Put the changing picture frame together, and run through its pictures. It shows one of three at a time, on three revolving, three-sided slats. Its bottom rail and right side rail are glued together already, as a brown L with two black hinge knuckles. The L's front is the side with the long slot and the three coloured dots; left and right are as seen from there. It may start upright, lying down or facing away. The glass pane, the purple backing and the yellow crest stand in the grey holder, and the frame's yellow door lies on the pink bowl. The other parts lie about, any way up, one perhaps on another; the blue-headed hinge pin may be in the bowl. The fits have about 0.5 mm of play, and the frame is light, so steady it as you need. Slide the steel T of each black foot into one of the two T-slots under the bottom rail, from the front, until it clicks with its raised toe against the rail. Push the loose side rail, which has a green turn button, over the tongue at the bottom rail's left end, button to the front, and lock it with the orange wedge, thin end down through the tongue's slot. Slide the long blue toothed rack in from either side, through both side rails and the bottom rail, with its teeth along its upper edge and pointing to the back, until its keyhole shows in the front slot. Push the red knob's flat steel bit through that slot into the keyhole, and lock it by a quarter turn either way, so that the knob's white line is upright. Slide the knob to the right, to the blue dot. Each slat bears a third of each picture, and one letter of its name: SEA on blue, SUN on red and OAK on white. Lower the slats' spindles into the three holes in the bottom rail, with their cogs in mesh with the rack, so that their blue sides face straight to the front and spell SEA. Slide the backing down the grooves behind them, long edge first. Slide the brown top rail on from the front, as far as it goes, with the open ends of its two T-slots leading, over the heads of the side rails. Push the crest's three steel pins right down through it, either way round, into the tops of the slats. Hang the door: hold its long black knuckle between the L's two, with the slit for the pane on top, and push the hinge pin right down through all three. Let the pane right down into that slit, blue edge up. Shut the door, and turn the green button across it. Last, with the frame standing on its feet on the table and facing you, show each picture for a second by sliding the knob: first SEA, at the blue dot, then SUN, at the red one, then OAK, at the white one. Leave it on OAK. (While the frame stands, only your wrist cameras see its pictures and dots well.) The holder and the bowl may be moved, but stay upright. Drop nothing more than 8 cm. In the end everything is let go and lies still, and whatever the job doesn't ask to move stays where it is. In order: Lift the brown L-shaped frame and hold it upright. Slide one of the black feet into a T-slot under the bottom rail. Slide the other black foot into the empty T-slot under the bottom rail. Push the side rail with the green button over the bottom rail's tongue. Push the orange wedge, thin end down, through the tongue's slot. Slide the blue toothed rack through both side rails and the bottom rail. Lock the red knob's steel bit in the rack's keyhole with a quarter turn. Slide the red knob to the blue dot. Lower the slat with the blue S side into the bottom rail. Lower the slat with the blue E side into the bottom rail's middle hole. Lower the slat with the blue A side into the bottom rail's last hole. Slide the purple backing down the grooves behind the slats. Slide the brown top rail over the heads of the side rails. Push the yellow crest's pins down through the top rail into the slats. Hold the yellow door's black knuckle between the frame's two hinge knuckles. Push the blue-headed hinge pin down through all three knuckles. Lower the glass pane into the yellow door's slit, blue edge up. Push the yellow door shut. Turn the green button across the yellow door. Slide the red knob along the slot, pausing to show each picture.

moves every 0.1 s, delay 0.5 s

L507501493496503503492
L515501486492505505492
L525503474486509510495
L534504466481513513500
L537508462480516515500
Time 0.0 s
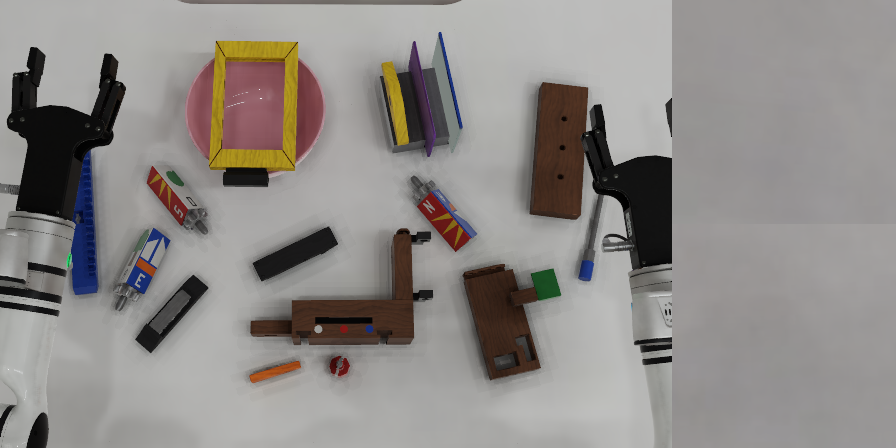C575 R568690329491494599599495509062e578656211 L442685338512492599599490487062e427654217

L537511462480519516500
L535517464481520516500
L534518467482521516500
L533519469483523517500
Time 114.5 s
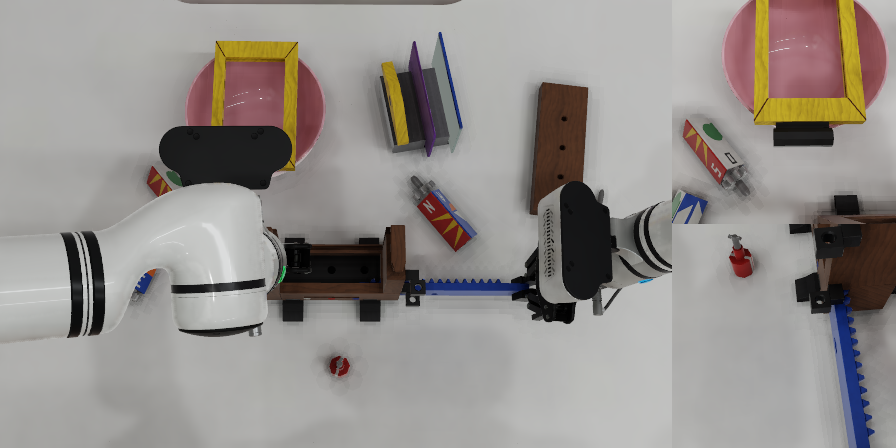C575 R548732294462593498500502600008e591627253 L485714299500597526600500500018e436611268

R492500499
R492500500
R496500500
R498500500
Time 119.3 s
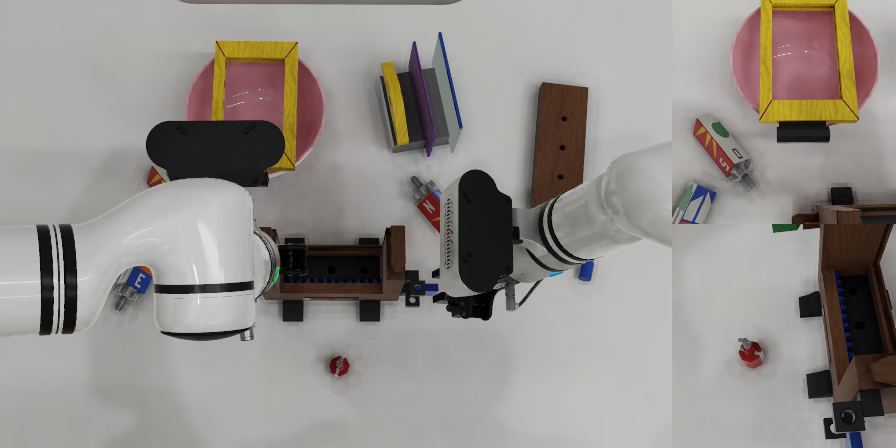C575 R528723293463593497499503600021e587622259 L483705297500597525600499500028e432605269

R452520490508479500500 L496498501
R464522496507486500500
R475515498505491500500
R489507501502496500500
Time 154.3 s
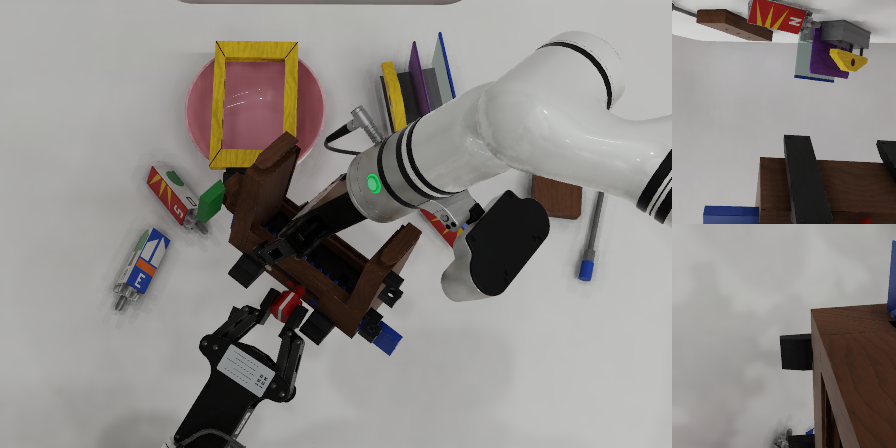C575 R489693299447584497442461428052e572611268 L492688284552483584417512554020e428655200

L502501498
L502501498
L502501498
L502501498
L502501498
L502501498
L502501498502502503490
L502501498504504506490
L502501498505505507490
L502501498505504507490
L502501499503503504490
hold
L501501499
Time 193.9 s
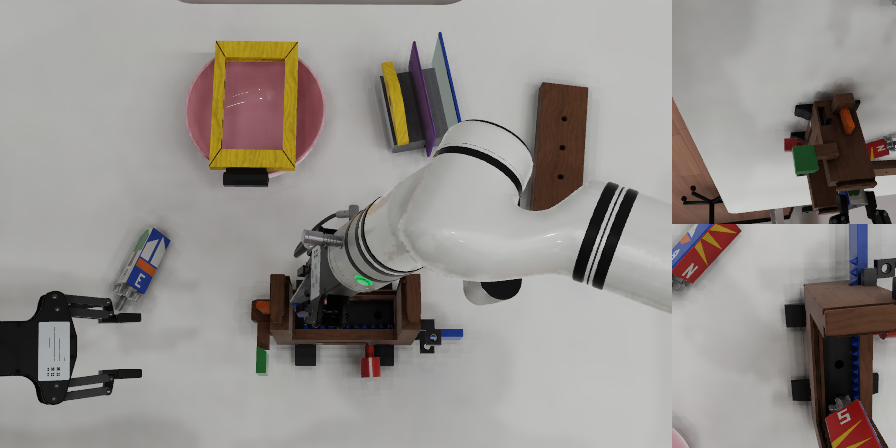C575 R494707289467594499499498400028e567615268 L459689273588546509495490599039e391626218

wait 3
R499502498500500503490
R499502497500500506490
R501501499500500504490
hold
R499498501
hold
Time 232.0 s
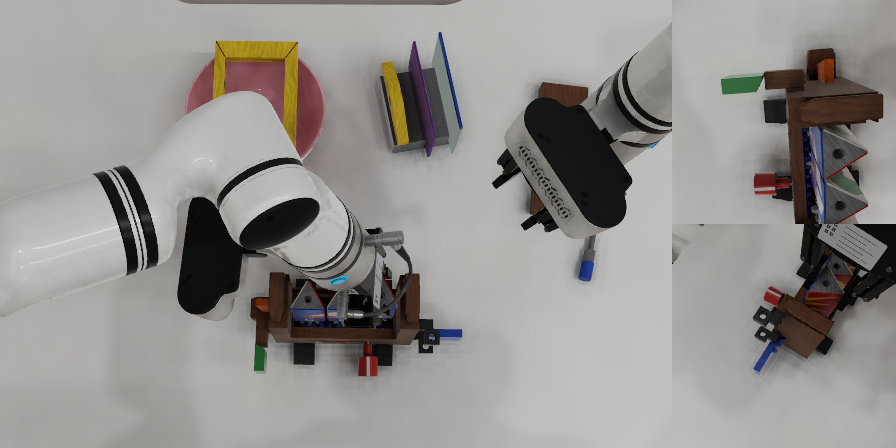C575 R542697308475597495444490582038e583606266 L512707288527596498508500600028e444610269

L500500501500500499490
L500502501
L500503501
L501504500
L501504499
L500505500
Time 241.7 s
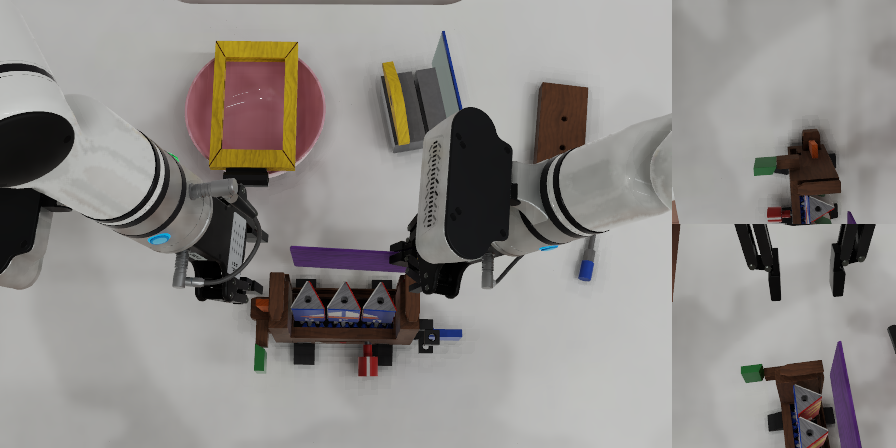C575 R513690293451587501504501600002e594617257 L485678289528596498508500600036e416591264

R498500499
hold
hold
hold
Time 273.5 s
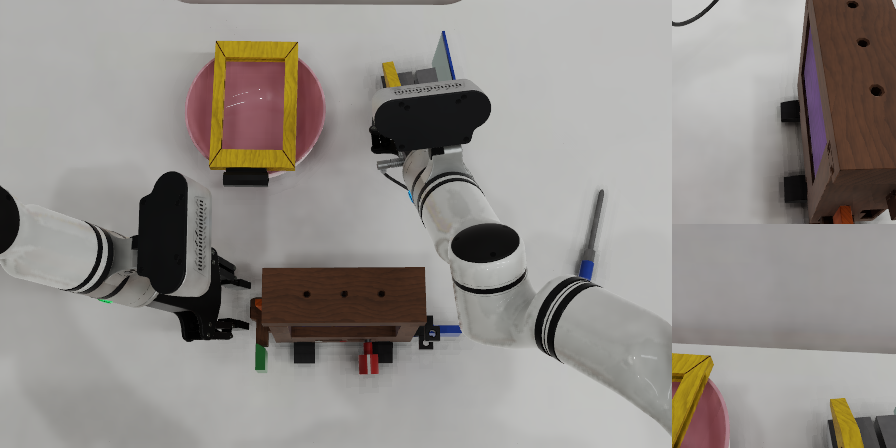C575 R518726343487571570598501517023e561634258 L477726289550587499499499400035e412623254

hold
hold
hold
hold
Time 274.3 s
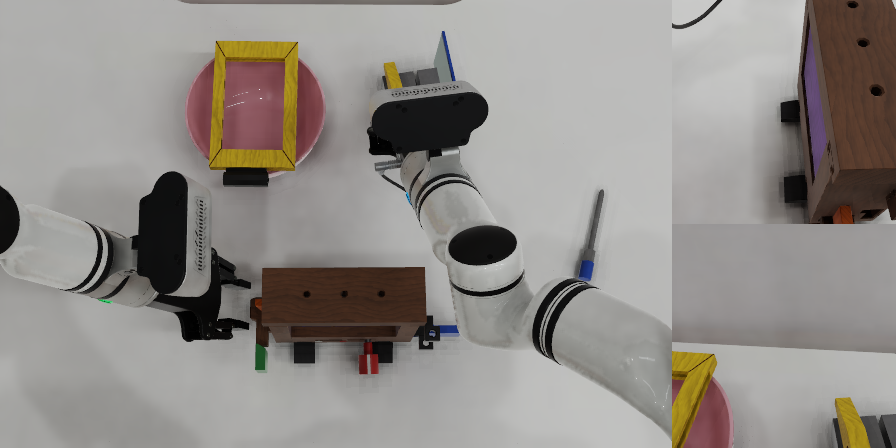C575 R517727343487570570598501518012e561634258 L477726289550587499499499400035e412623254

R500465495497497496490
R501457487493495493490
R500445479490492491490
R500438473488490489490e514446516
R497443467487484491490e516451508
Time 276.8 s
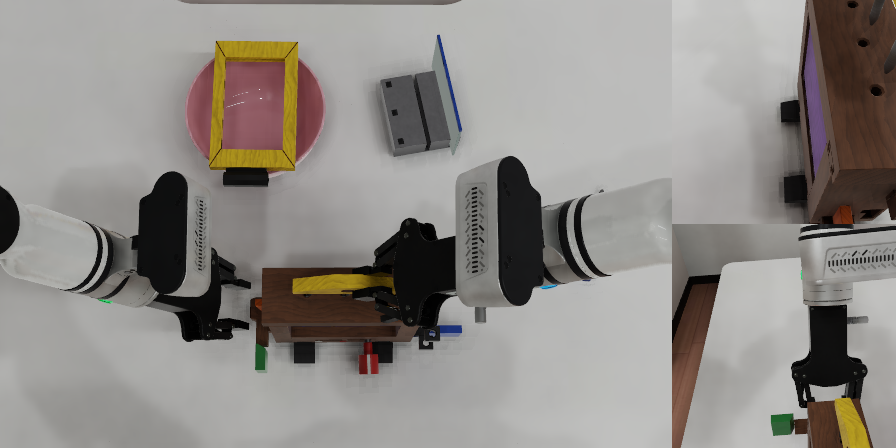C575 R505691287429571499499501600011e600621250 L477726289550587499499499400035e412623254

hold
hold
R499502500500499501490
R497505500
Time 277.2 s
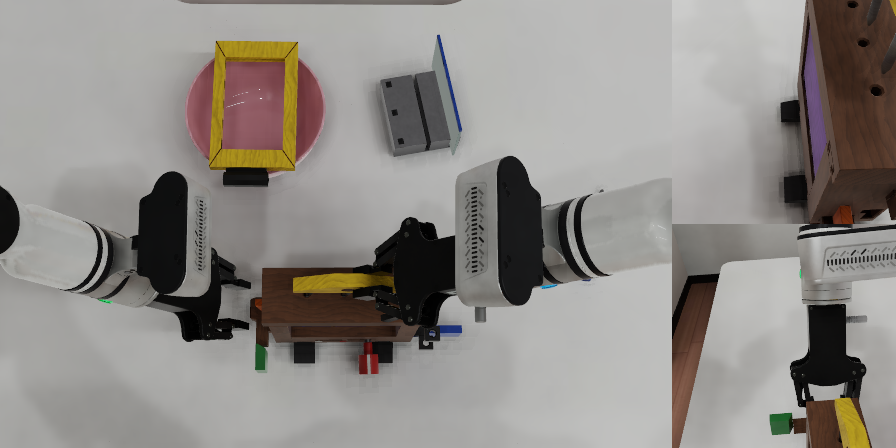C575 R506692288429571500500500600012e599621251 L477726289550587499499499400035e412623254

R498504500
R499502499
hold
hold
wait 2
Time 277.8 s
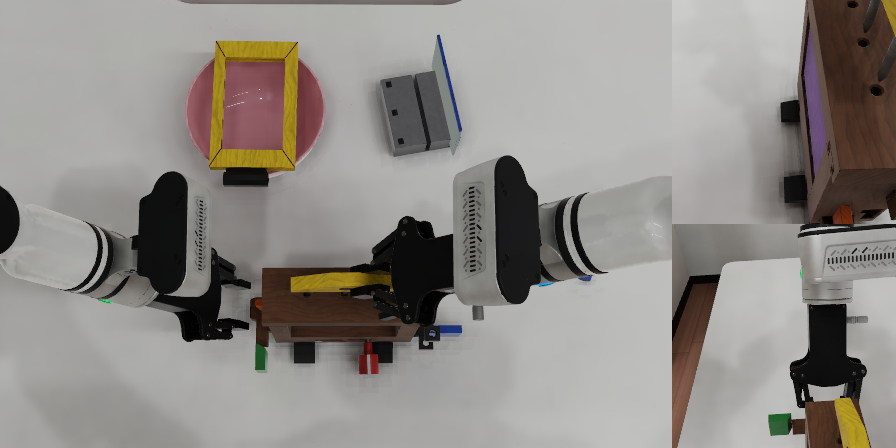C575 R505692288429570499499500600012e599622251 L477726289550587499499499400035e412623254

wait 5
R500502499500501501490
R500503499
R500504500
R500503501
R501504501
R501505501
R501505500
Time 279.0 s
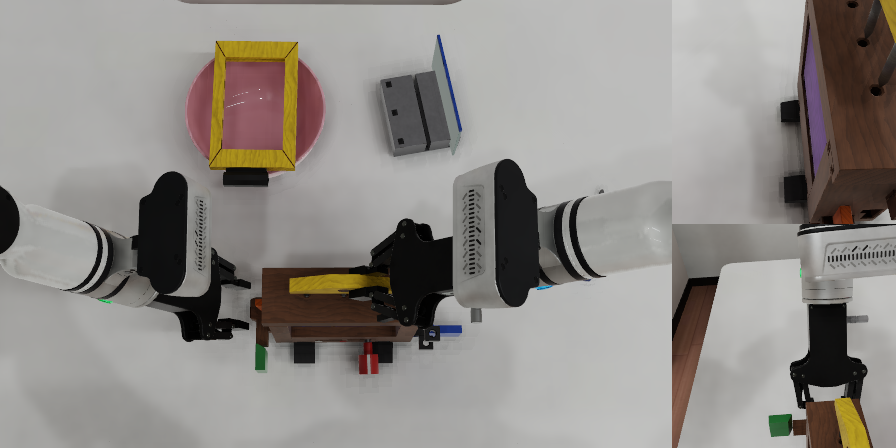C575 R505693288428570500499500600012e599623250 L477726289550587499499499400035e412623254

R500503500
hold
hold
hold
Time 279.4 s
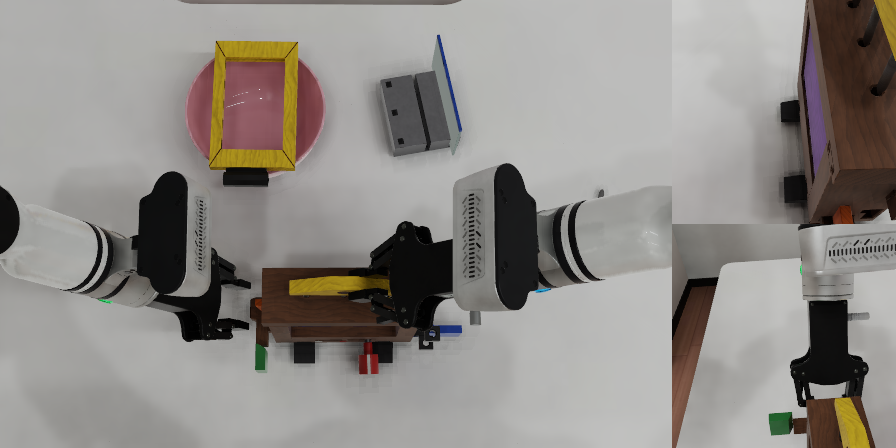C575 R505695288428570500499500600012e598624250 L477726289550587499499499400035e412623254

hold
R500504500
R500508500
R500510500
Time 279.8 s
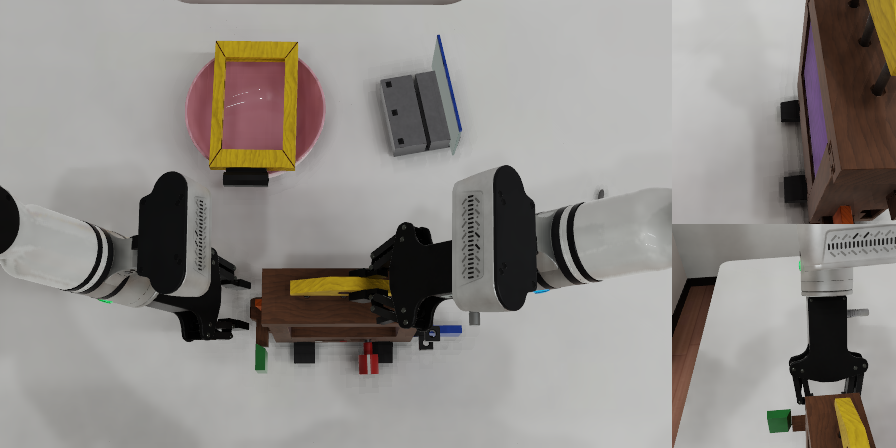C575 R505696288428570500500500600012e598625249 L477726289550587499499499400035e412623254

R500509500
R500507500
R500507500
R500507500
R500505500
R500504500
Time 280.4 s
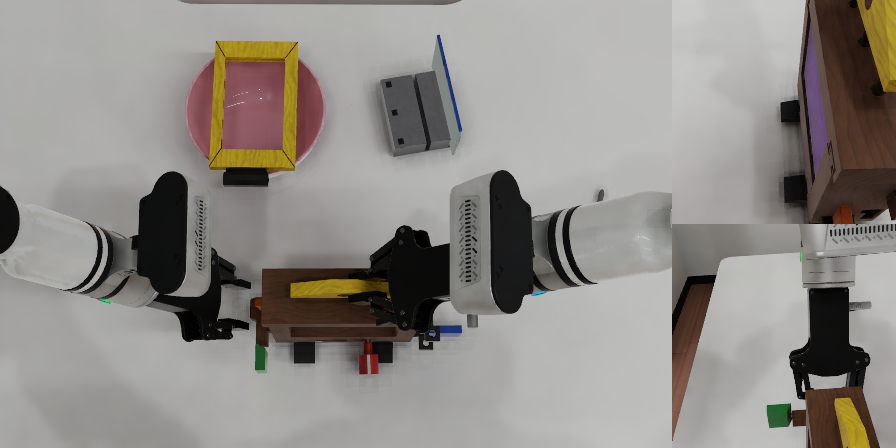C575 R505699288428570500499500600012e597626249 L477726289550587499499499400035e412623254

R501504500
R501503500
hold
hold
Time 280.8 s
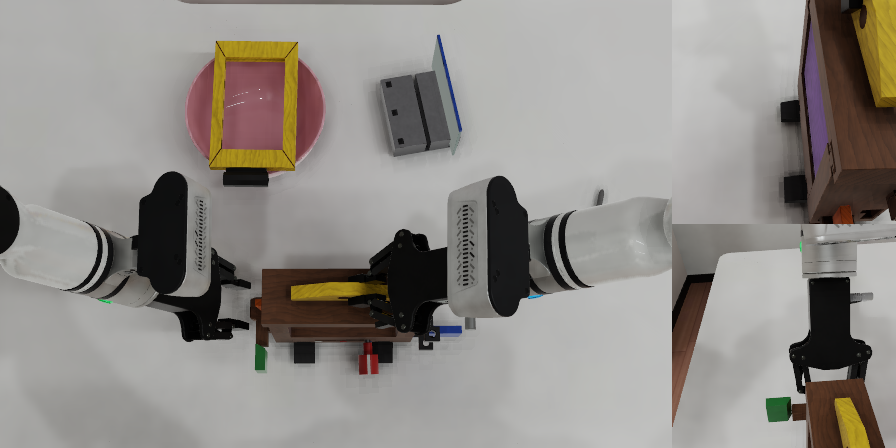C575 R505701288428570500499500600012e596628249 L477726289550587499499499400035e412623254

hold
hold
hold
hold
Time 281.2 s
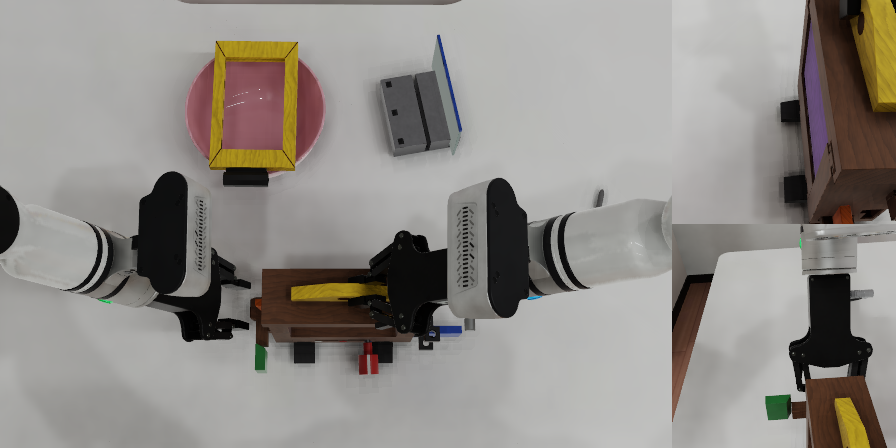C575 R505702288428570500499500600012e596628249 L477726289550587499499499400035e412623254

hold
hold
R500501500500500500514
R500501500500500500508
R501501500500500500505
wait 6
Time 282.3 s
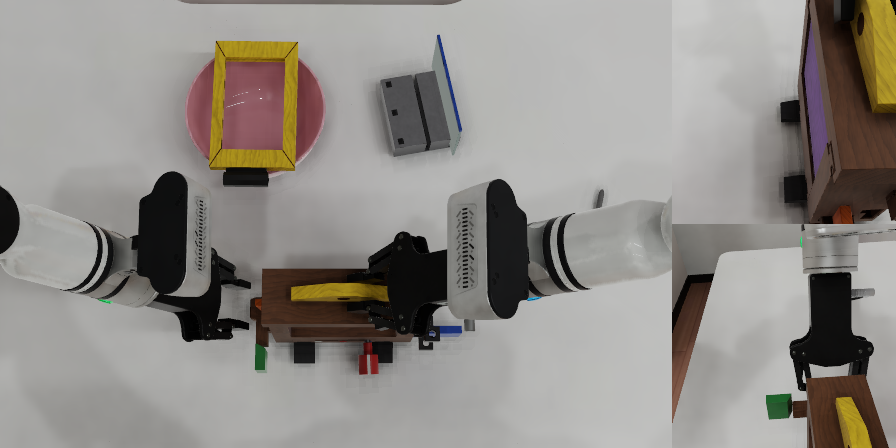C575 R505703287428570499499500600019e596628249 L477726289550587499499499400035e412623254

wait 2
R506494500
R513487500
R514479506498505499519
R512475511495510498518
R497475520493517497512
R484478527490523496500
R478483528491523496500
R480488530492525496500
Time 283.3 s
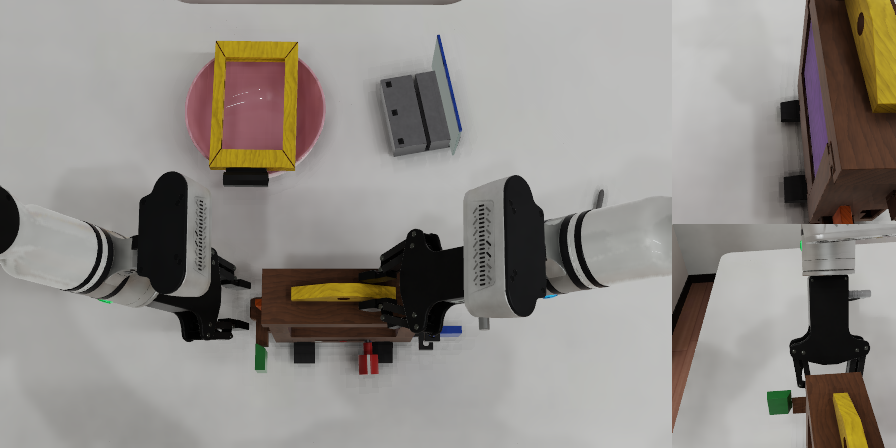C575 R508699288428570500501501600022e598626248 L477726289550587499499499400035e412623254

R481498531496526497500
R481507532499526498500e477481522
R485520528502524499500e475502514
R488516517505513500500
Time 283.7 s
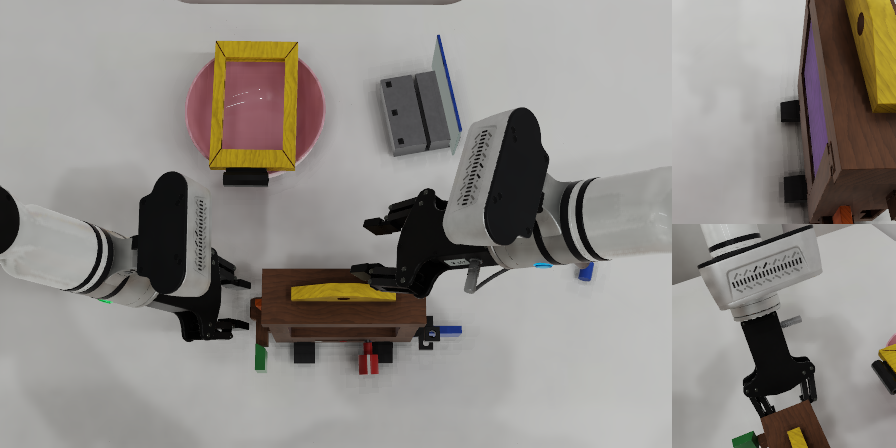C575 R506690297433574510530515594037e599618252 L477726289550587499499499400035e412623254

R488523516506514500500
R490530525506522501500
R489536525507522501500
R492528519505517502500
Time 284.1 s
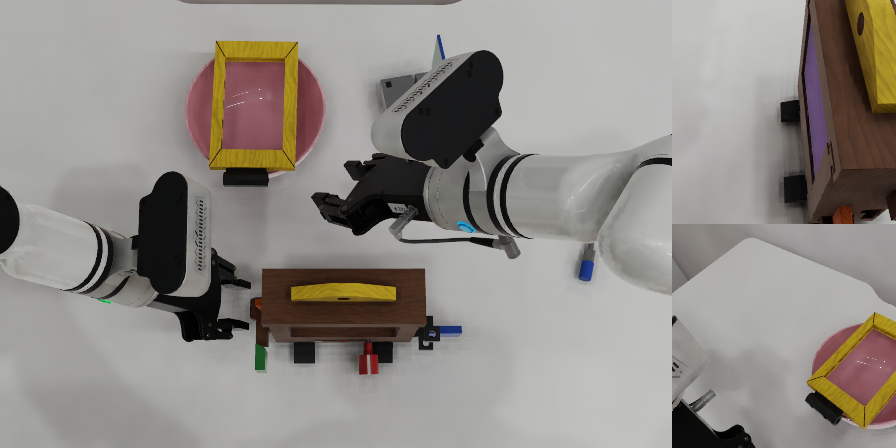C575 R500691311444577531567520571037e592612260 L477726289550587499499499400035e412623254

R494520511503512501500e474532481
R498509506502506501500
R498503500
hold
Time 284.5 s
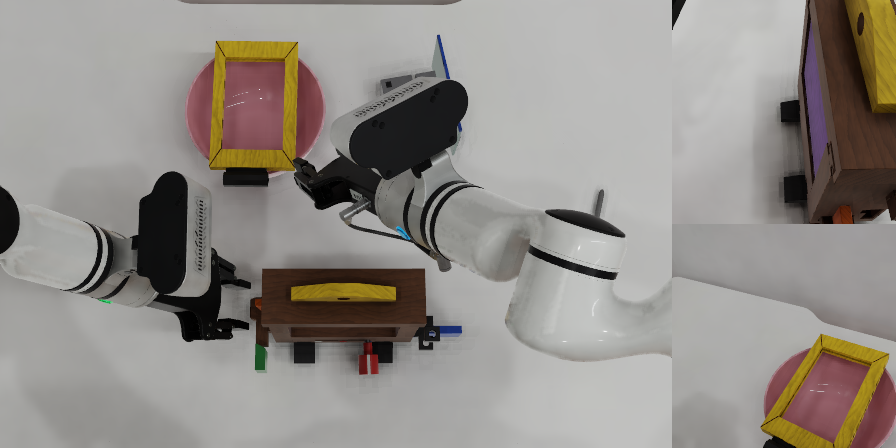C575 R496701321455573552584515553037e583627258 L477726289550587499499499400035e412623254

hold
hold
hold
R496506504
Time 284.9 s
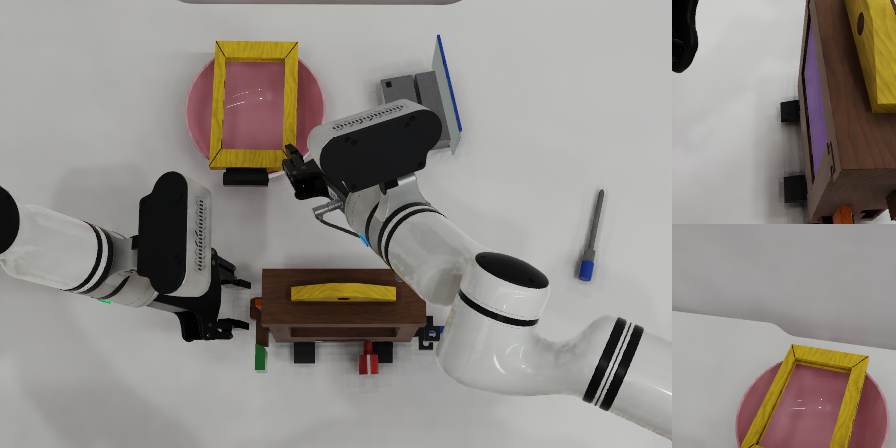C575 R494708326462570561590514541037e573639251 L477726289550587499499499400035e412623254

R493511509
R491515513
R490514512
R492513510
R494509508
R496507507e489493507
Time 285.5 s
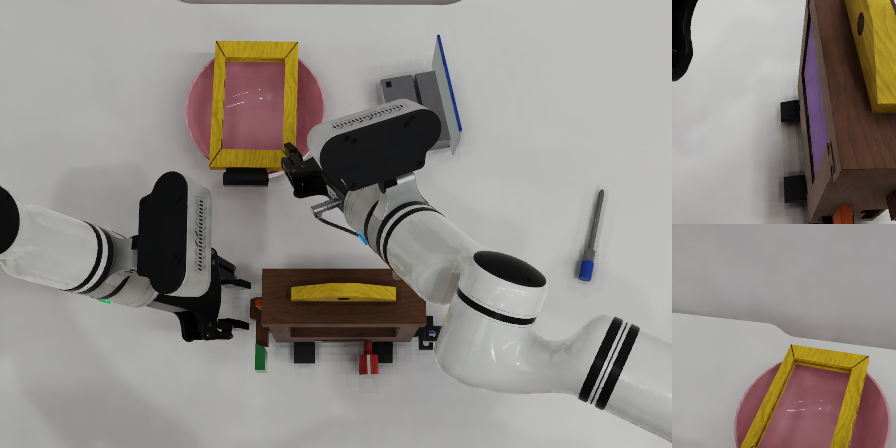C575 R493709327462569561590514540037e572640251 L477726289550587499499499400035e412623254

R496506506e490493507
R497506505
R498506504
R496505503
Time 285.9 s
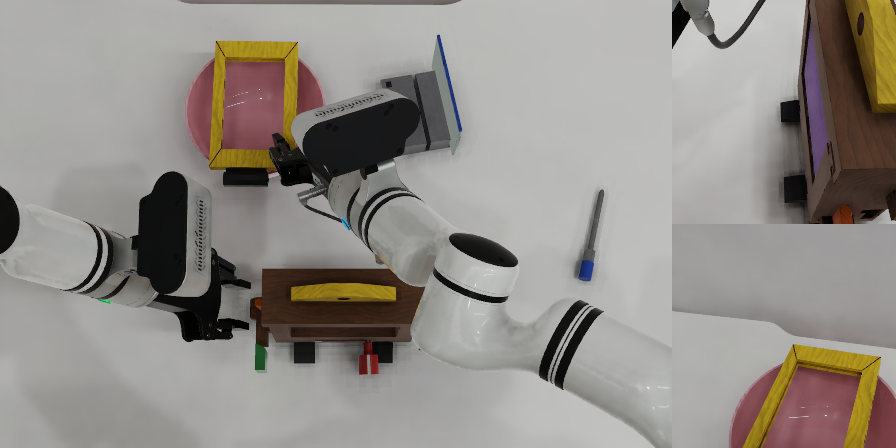C575 R490715331462569561590514540037e565639253 L477726289550587499499499400035e412623254

R497505504
R496505504
R498503502
hold
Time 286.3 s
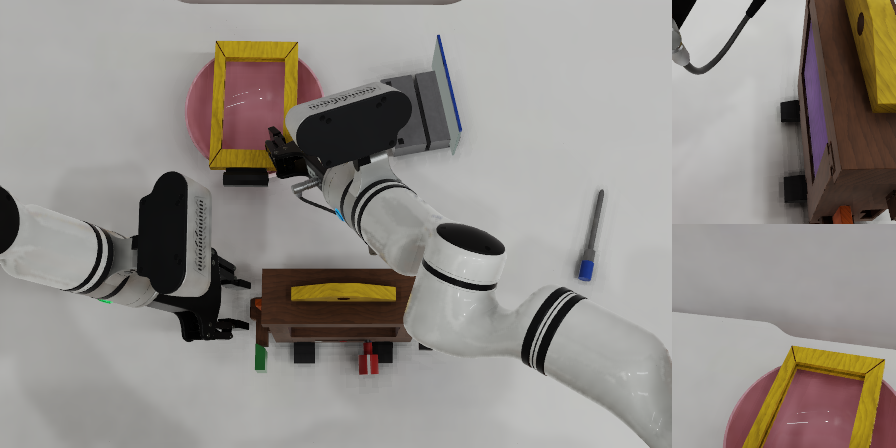C575 R489717334462569561590515540037e561638255 L477726289550587499499499400035e412623254

R500500499499499499463
R500500499499499499463
R501499502500500500477
R501500501500500500488
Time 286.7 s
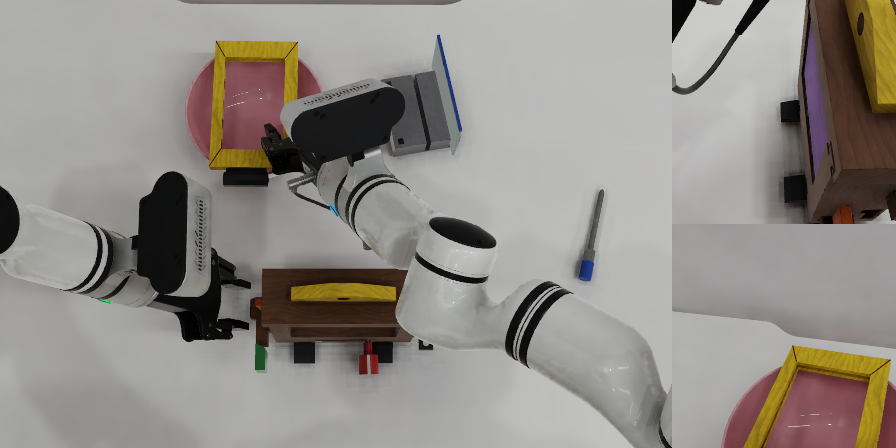C575 R488719335462569561590515540037e558637255 L477726289550587499499499400035e412623254

R500501500500500500488
R500500500500500500488
R499500499
hold
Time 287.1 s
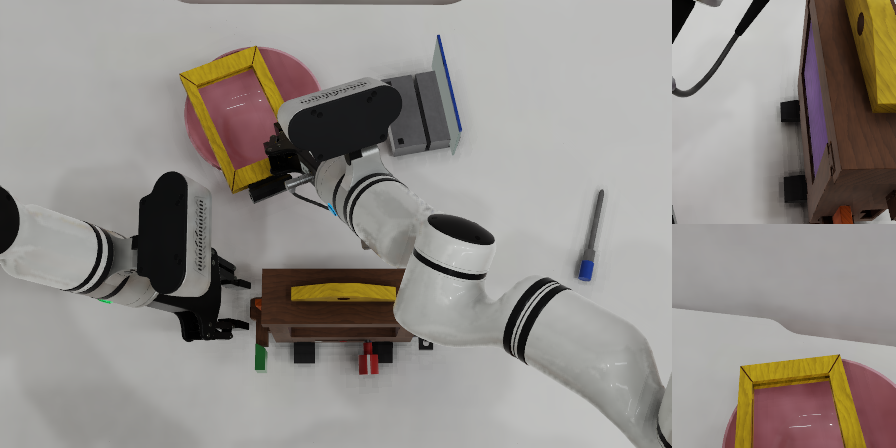C575 R487719335462570560590514541013e558637256 L477726289550587499499499400035e412623254

hold
hold
R500490500 L494494506500500500490
R501479500 L488487512500500500490
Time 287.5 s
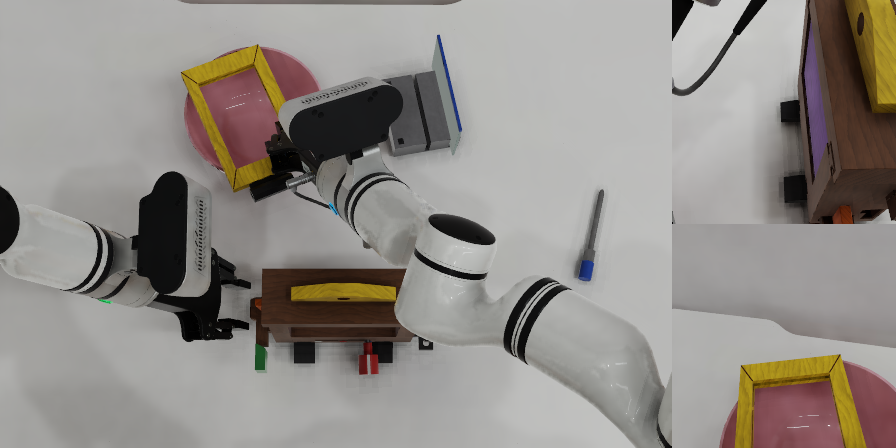C575 R488719335462570560590514541013e558636256 L477726289550587499499499400035e412623254

R509468500502495502490 L485470519499499499493
R517464498503491503490 L486457519496498499500
R531456496505486504490 L505445506490496498500
R535447493507481505490 L523440490486495496500
R546451482513481502490 L534437481484496495500
R549457470519482500490 L532438481484495496500
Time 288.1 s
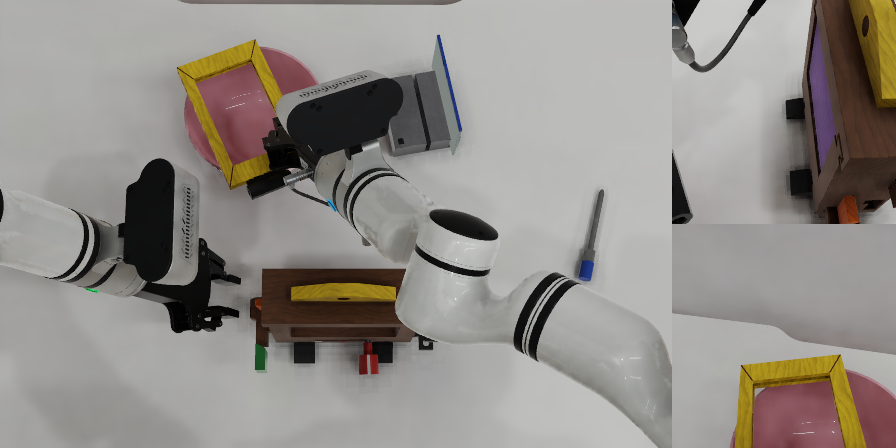C575 R487713335460569560589515542013e563634257 L474722291550586498499498400026e411620255

R546478453525487497490e562527426 L533438481485496496500
R545490448530491494490 L532438480484496496500e507484507
R543500443530495494490 L536459488488497496500e515496509
R541501444530496494490 L539481495492498497500
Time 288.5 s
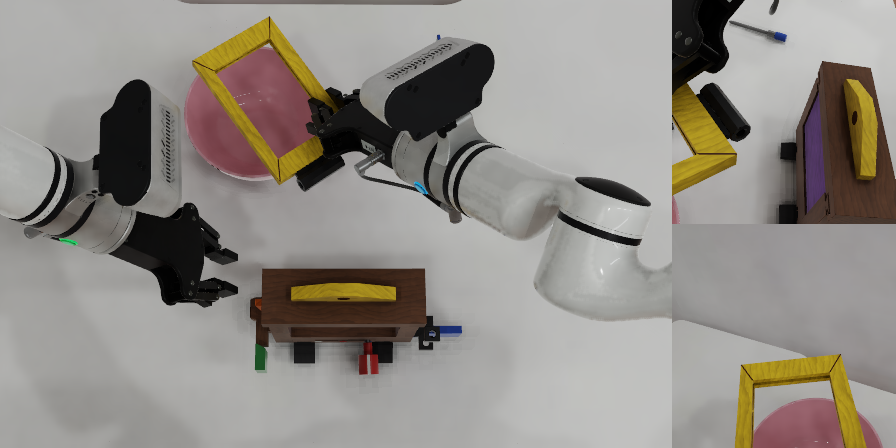C575 R499695332444561555577515562013e587623257 L478700291554583487506481402025e411610259

R540504443530497495490 L531500499495499499500
R542505444530497495490 L521509502
R531506446529495494490e492501465 L509509502
R518506449528493492490e492505488 L504503501
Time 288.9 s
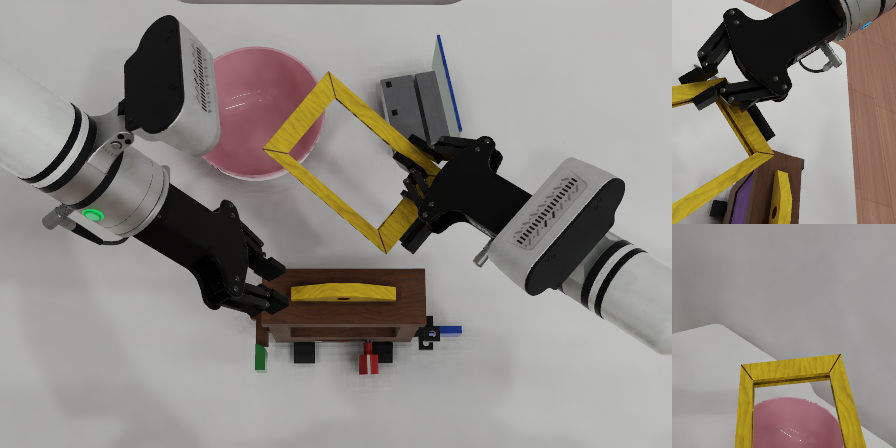C575 R518686314436543564563481576013e608629230 L491676283560575474512459410025e414602262

R484505469518491494490
R458506487509490494490
R456499498505492496490
R470499500502495497490e504501520
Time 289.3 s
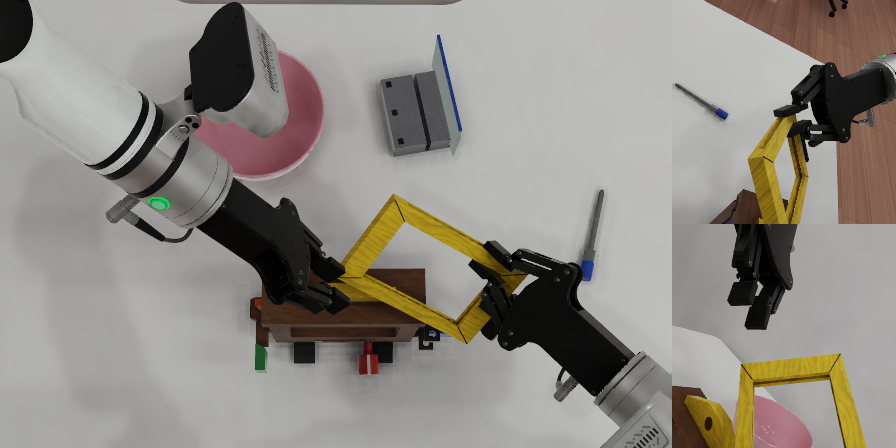C575 R533687291434517573553442562013e607637197 L502675283562573470513453413025e421603266

R485500501501498498490e506497517
R494501498
R499501498
R500501499
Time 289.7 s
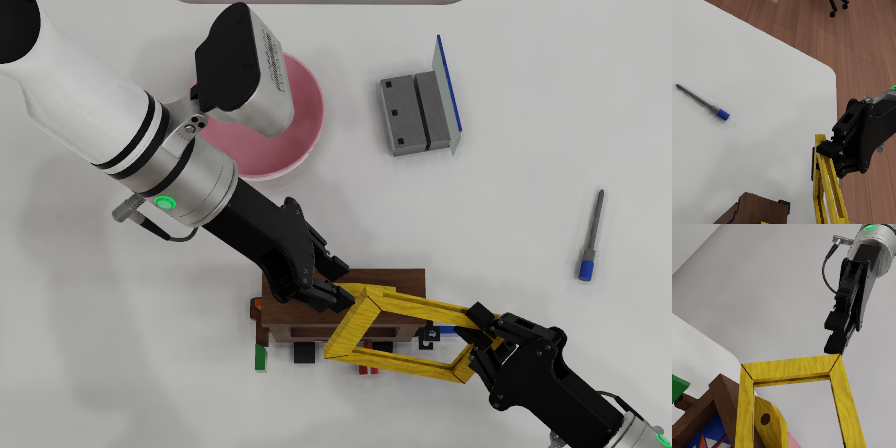C575 R526689281426507567540424552013e604640196 L503676283562573470513453413025e422604266

hold
L505507497
L510513496
L509510495
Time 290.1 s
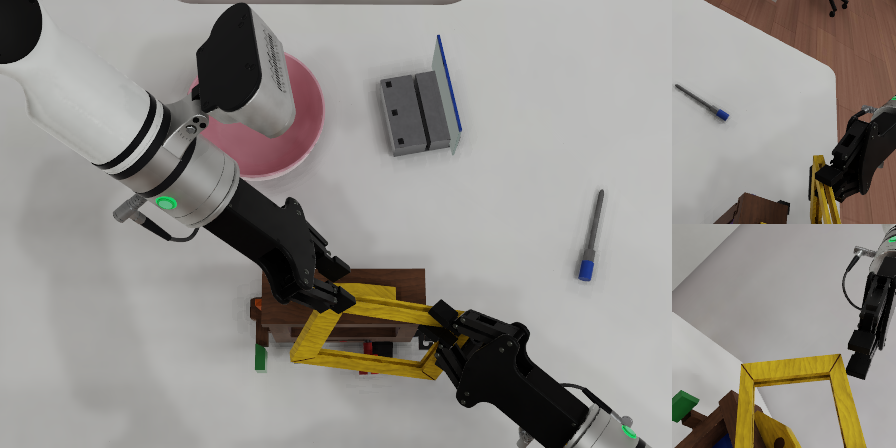C575 R520689281425508565537423551013e604640201 L503676283562573470513453413025e422604266

L507508497
L507509497
L507509496
L505507497
L504505498
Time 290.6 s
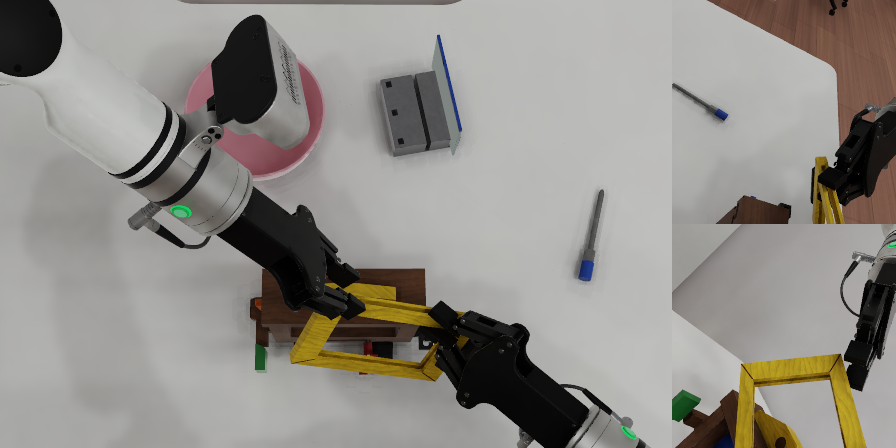C575 R520689281425508565536422552013e604640201 L505679282562573470512453412025e423605266

L504505498
L505506498
L505506498
L503504499
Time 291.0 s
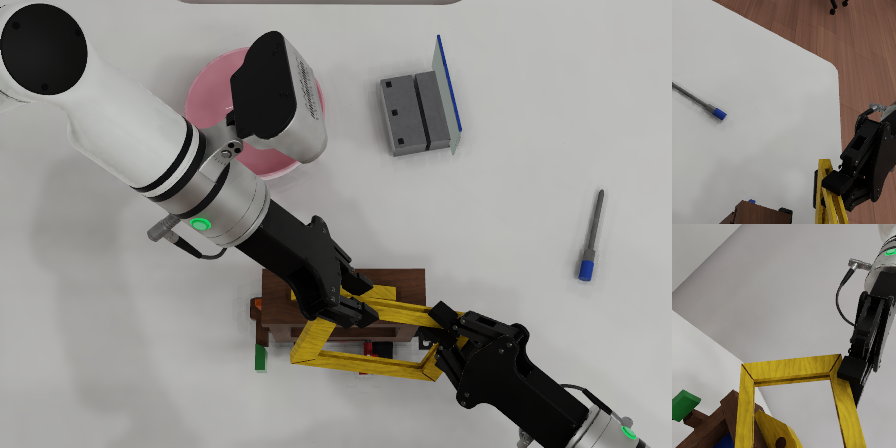C575 R520689281425508565536422552013e604640201 L508682281562573470512454412025e425607266

L501502500
hold
L500501500500500500475
L500501500500500500475
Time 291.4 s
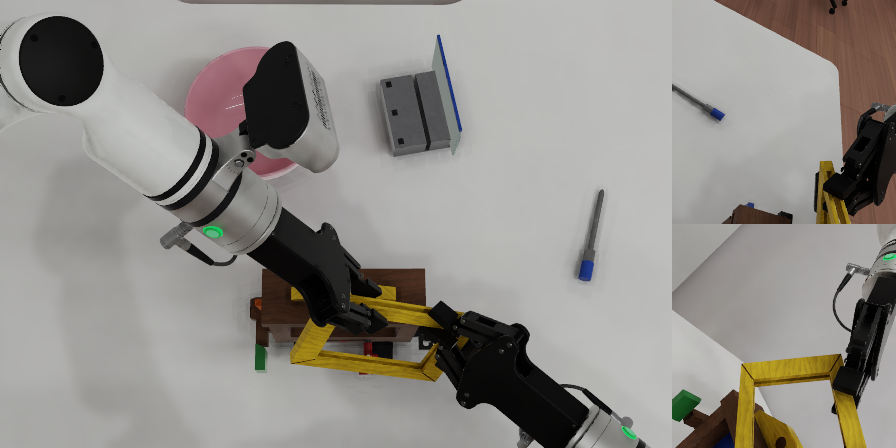C575 R520689281425508565536422552013e604640201 L510684280562573470512453412025e426609266

L500500500500500500486
L500500499500500500490
L499500499500500500490
L499500500500500500490
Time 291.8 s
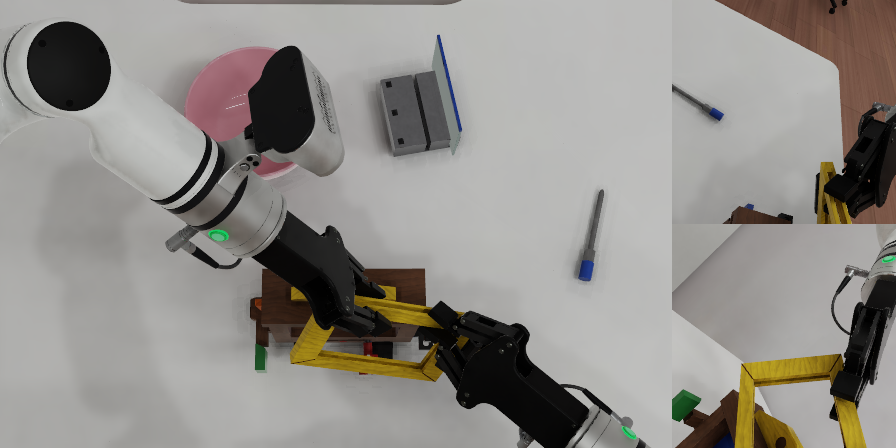C575 R520689281425508565536422552013e604640201 L510684280562573470512453412020e426609266

hold
hold
hold
hold
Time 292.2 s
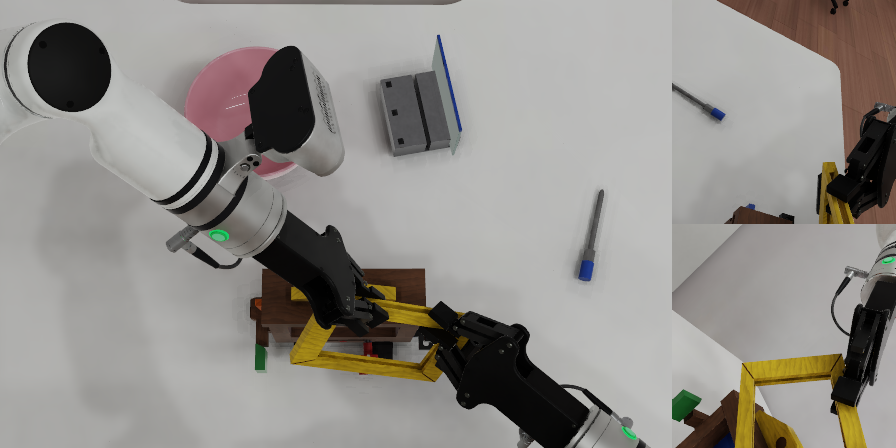C575 R520689281425508565536422551013e604640201 L510685280562573470512454412011e426609266

R500500501500500500514
R500500501500500500512
R500499500500500500509
R500500500
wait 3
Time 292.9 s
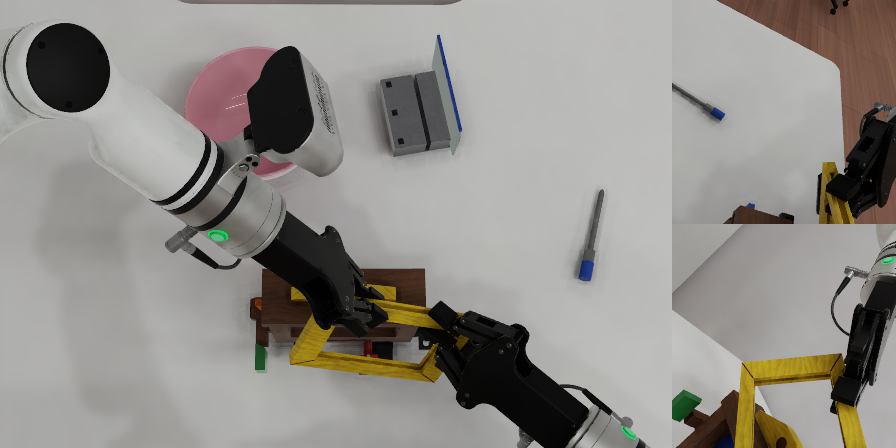C575 R520689281424508565536422551018e604640201 L510685280562573470512453412011e426609266

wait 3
R508499493
R516498487
R523500482494501501506
R524500480489502501506e523473497
R521499485480505502500e527464499 L491499499
R515500490472506503500 L482499499501499499490
R512498492470507504500 L468501494504496497490
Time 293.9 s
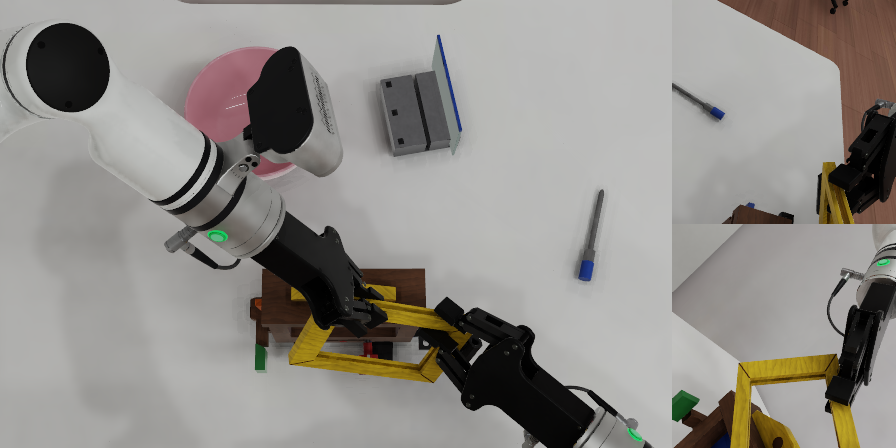C575 R522688280425507565537422551023e606639200 L510685280562573470512453412011e426609266

R513500492470508504500 L459503490507494495490
R514503492471510505500 L462512477515491492490
R514505494472511506500 L473518468521488489490
R514510494473513508500e507479509 L479520457523488487490
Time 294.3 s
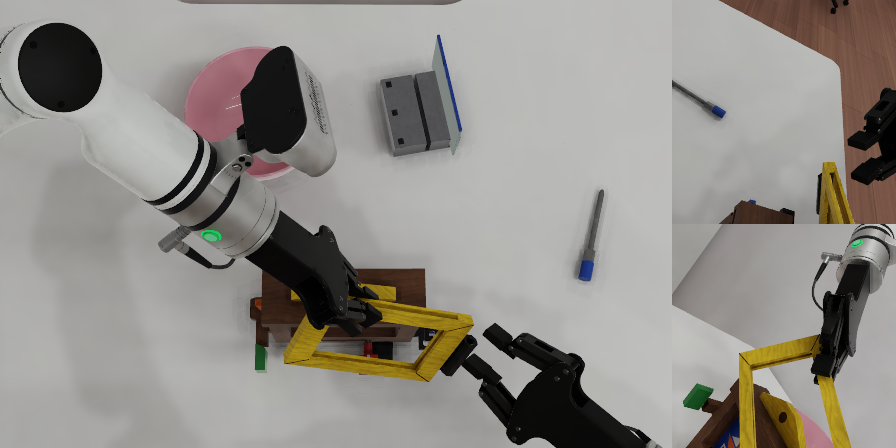C575 R531688274428520566542436565029e614628198 L508685280562573471512454412011e423609264

R514512494475515509500 L481520458523487487490
R514518493475517509500 L494526467520487488490
R513521495476518509500 L507531477517486488490
R513525500476519508500 L524528495508491492490
